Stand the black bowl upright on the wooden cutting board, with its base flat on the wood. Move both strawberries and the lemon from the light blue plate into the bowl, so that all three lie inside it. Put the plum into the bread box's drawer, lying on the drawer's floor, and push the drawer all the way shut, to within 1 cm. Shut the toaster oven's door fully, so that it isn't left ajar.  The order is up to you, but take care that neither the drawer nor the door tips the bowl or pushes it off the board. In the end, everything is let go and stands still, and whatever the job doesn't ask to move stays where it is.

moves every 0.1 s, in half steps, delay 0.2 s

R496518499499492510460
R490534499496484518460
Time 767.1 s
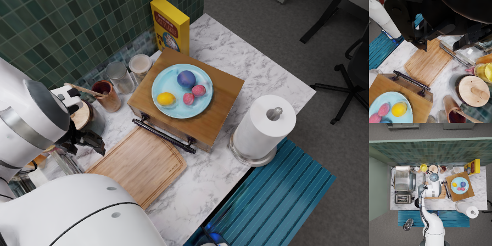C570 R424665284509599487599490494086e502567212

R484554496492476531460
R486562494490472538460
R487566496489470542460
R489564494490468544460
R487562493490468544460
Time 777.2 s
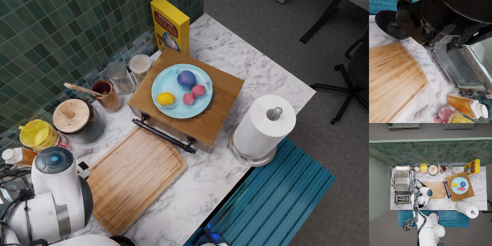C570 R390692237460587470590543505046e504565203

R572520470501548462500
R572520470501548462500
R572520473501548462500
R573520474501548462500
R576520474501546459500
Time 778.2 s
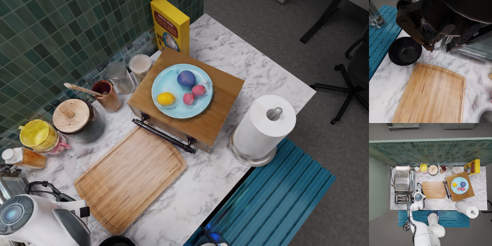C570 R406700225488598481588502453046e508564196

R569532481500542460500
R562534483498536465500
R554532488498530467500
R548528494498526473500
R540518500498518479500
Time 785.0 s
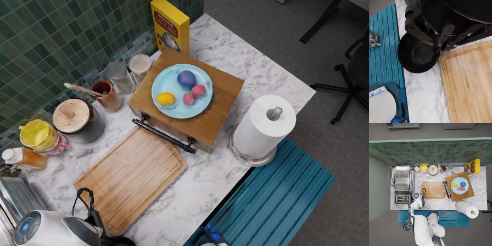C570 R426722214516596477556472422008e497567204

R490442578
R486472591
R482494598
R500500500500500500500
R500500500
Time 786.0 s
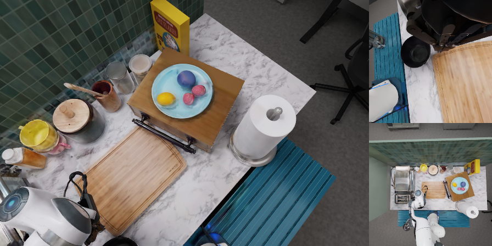C570 R424708225514596477556473422000e502565201

R508506472504500499540
R511512458504500499540
R514516449507502499534
R514530452507504499525
R511542460507504501516
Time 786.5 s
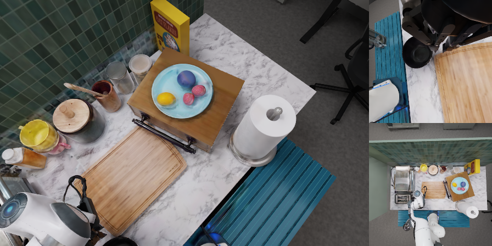C570 R424709222515596477557473423025e503565200

R508552475506506503508
R506556486506506503500
R500554492506506503500
R494548494504506504500
R491544494503504503500
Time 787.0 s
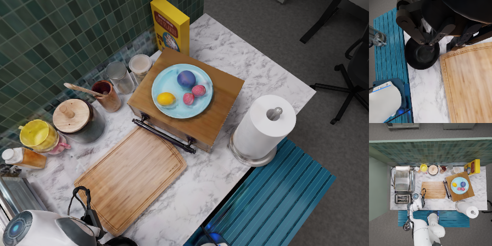C570 R428715215517596479557473423046e503565199

R492540497503504503500
R490538496503504503500
R492538497504504501500
R492538497504504501500
R492534497504504501500
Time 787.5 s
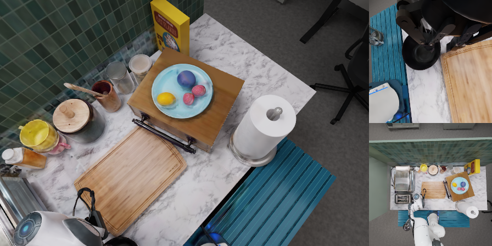C570 R429720214516596478557473422046e500566201

R492528500506502503500
R490522501506502503500
R492518503506502503500
R492516503506502503500
R492516503506502503500
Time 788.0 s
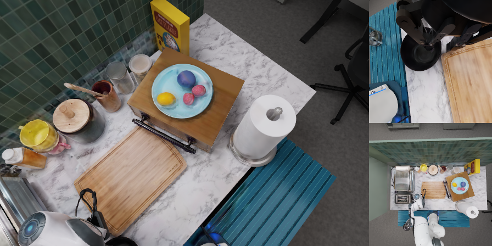C570 R429722213516596478556473422046e498566202

R494516503
R496512501
R497506503
hold
hold
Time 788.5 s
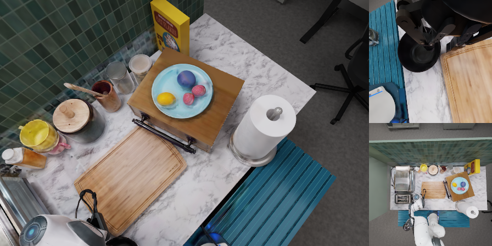C570 R428724213514597480556475421046e498566203

hold
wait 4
R499498501500500500460
R499498501500500500460
R501500501500500500460
R501500501500500500467
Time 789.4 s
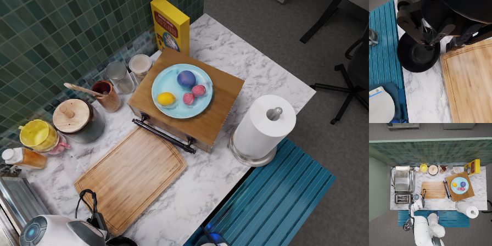C570 R427725214514597480556475421039e497567203

R503500500499500499476
R503500500499500499485
R503500500499500499493
R503500500499500499493
R503500500499500499493
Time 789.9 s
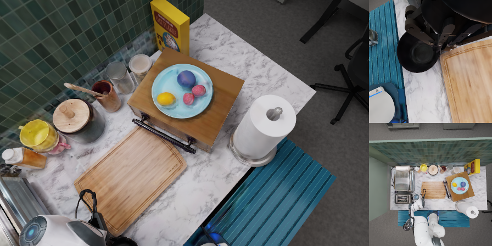C570 R427724214514597480556475421008e498567203

hold
R503488500
R503478500
R503454500
R504432501
R500416514
R497408525
R490426544
R485448561
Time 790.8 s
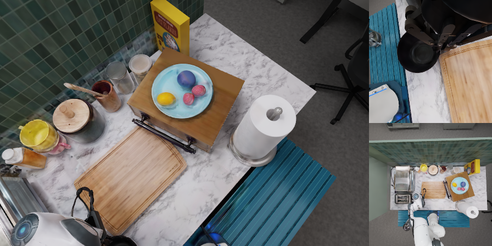C570 R427718216516597480555475421008e500566201

R483470574
R482486581
R478496582
R472502579496496499493
R468506578496496499493
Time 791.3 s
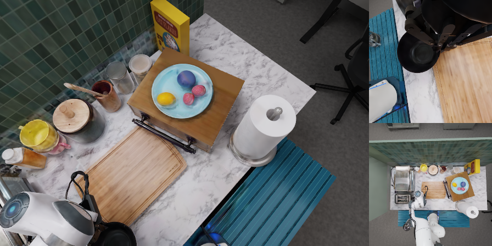C570 R424710229514597482554477419008e502565201

R465504578494496500493
R465504578493494499493
R466502579493494499493
R465502581493494499493
R464502579494494500493
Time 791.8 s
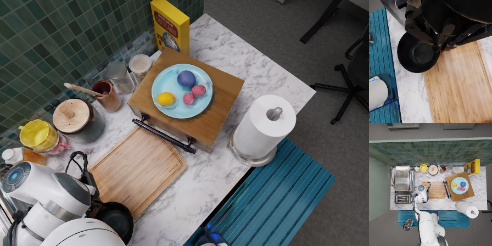C570 R420711246514597482554477419008e497568211

R464502579494494500493
R464500579494494500493
R464504574494494500493
R466506565494494500493
R469508548494494500493
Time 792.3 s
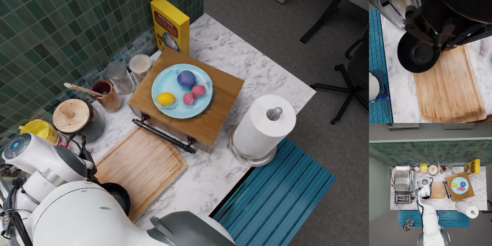C570 R416711262514597482554477419008e491573221

R475516531494494500493
R480520517494494500493
R483520509496494499493
R487518504497494500493
R487508501497494500493
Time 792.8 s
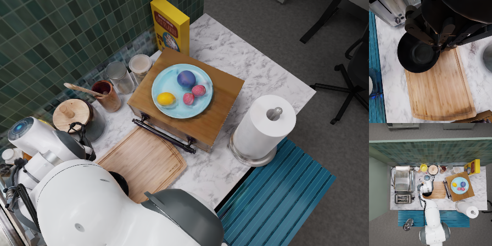C570 R413715272514597481554476419008e487577228

R487508499
R486508497
R487510496
R487514496
R487510496
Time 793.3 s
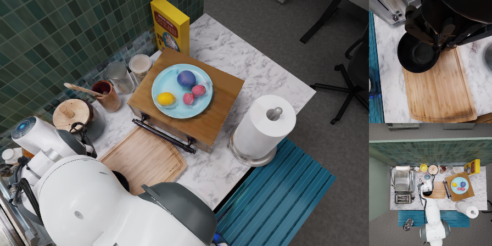C570 R413718273516597480554475420008e485579230

R484506496
R483502497500496506493
R483502497500496506493
R483502497500496506493
R484502496
R486502494
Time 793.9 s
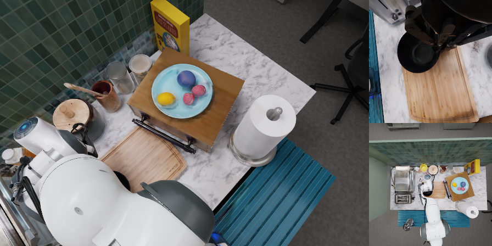C570 R413719273516597480554474420008e484580231

R489500494
R491500494
R494500494
R496500496
R499500496
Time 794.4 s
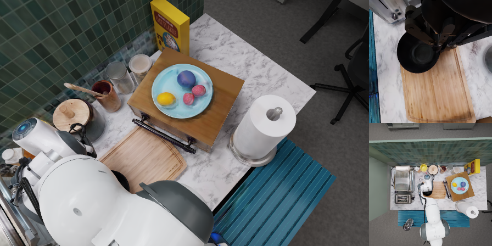C570 R411720273515597481556476421008e484580231

R499500496
hold
hold
hold
hold
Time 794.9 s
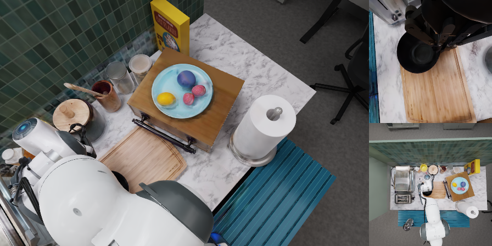C570 R411720272514597480556476421008e484580231

R501500499499500499531
R501500499499500499531
R501498499499500499530
R503496500499500499521
R499470507501500499512
R496446513
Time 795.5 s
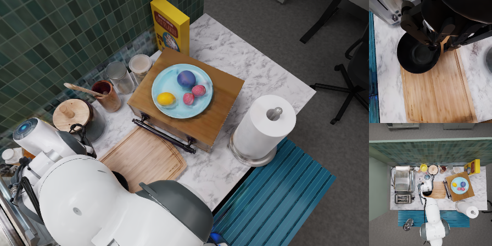C570 R411720272514597480556475421031e484580231

R497404523
R502370530500498497500
R527364547499482501500
R555372561497466503500
R582392573497456503500
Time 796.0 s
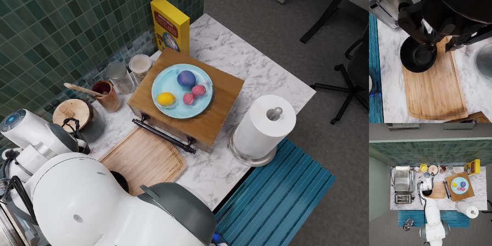C570 R408709276514597480557476422039e485579230

R598406580497450503500
R602416582499448501500
R604418580501448501500
R596426573503452500500
R592432566503456500500
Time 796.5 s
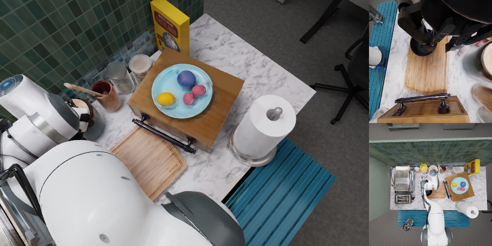C570 R419691289514597482578478442039e492574227

R585444559501456499540
R582454556501454499540
R578468552501450499540
R572476549501448499533
R571482548503448500524
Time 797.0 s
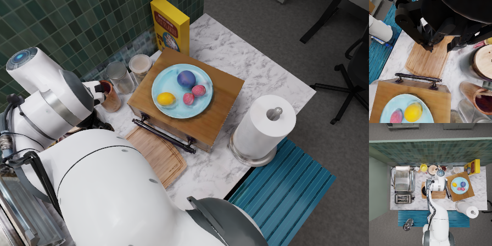C570 R431682301514598486593482467055e497572226

R568486548503446500516
R568490551504446501507
R565494553506446503500
R565496553507446504500
R567498552507444504500
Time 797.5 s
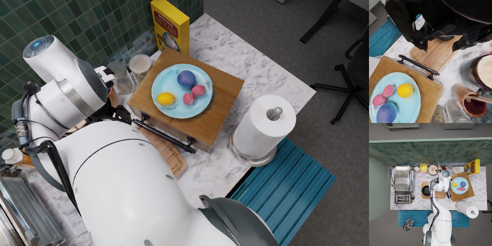C570 R440680309515598488599485500083e500572227

R570500549506444503500
R571498548506444503500
R571498548506446503500
R568498548507446504500
R568498548507446504500
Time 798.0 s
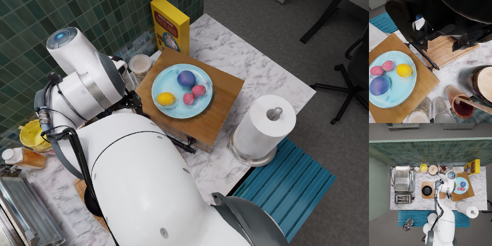C570 R449682319512599493592492538083e502572228

R567498546507444504500
R565496545506444503500
R564496544504446504500
R561498544504446504500
R558500544504446507500
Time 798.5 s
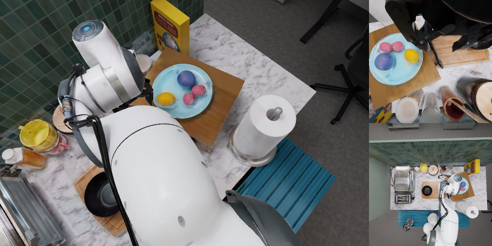C570 R457682327509599496576495565083e505572229

R555502544504446507500
R553504544501446507500
R551504545501446507500
R547506546501450507500
R534504539503464506500
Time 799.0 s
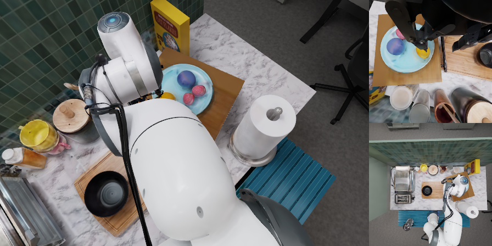C570 R467682335506600499549498587083e507572230

R528504539503468506500
R524502538503470506500
R523500537503472506500
R521500535504476504500
R516500530503484503500
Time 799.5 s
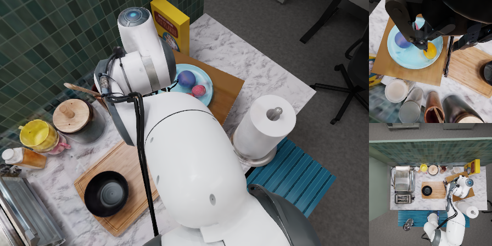C570 R473684339503600499526500597083e509573232

R514500528503486503500
R513498527503486503500
R516498527503484503500
R517498528503484503500
R516498524503488503500
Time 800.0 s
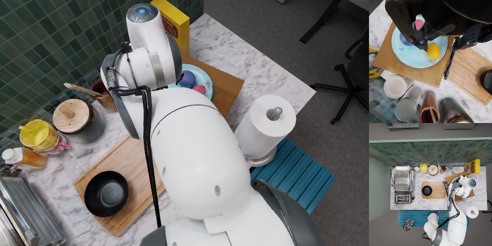C570 R476684342501600499514501599083e510574234

R511498520501494501500
R507498516
R504498513
R503496511
R504496510
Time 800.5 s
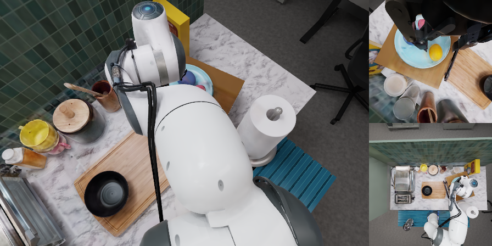C570 R477684344500600499508501600083e510574235

R506496508
R506498506
R503500503
hold
hold
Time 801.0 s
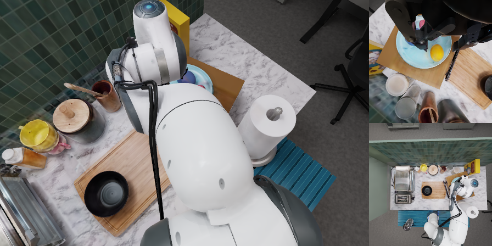C570 R478684346500600500508500600083e511574236

hold
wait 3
R499518501
R494536503
R494552503
R496564504
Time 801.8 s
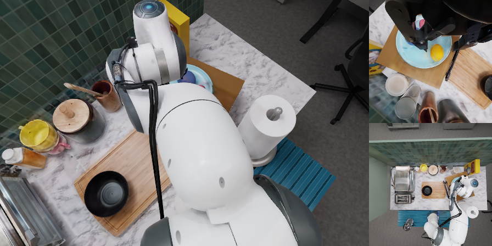C570 R478685346500600499508501600083e510575236

R499558501
R501546499
R501526499504500499460
R504512499506500497460
R504504499506500497460
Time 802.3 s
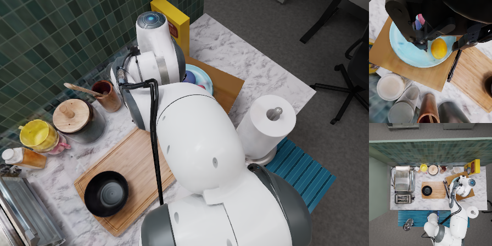C570 R476694346499600498508502600082e510577240

R506502497506500497460
R506502494504500499460
R506504494503500497460
R506486491503500497460
R506470491503500497460
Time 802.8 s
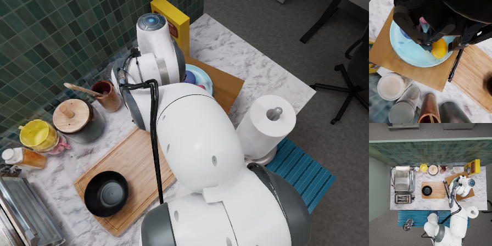C570 R476695347499600499508501600057e510577240

R496442479
R487416465503502497490
R473426439500506497490
R463446415499510496490
R456476400497512497490
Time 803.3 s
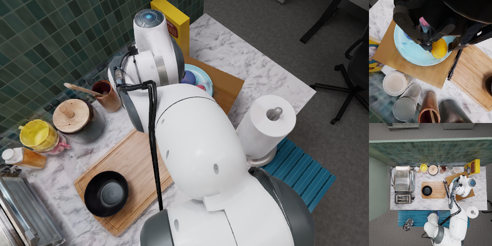C570 R475689347499600501507499600057e510576238

R453496394497512497490
R454504396497514497490
R454506404499514499490
R453506408500514500490
R453506411501514501490
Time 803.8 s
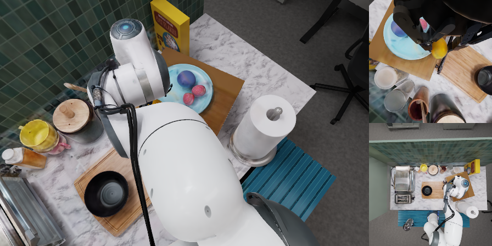C570 R465686332501600500512500599057e509571228

R453506411501514501490
R450504411503514503490
R449504410503514503490
R449504410503516503490
R449504410503516503490
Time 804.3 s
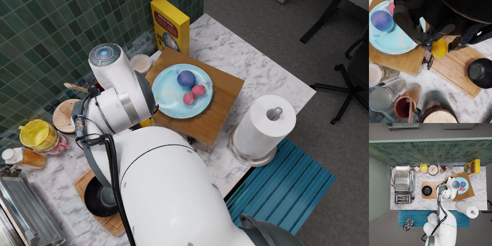C570 R456689318502600499517500599057e508568221

R449504410501516504490
R450504411500514503490
R452504413500514503490
R450504414500514503490
R449504415501516504490
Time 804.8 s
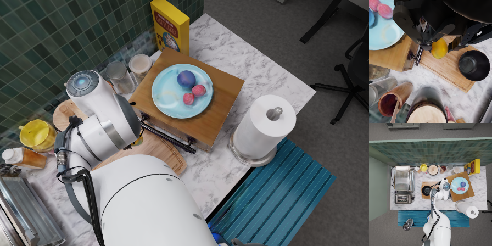C570 R446692303502600500522500597057e507566214

R447504414503516503490
R450504414503514503490
R450504414501514501490
R450504414500514503490
R450506417500516503490
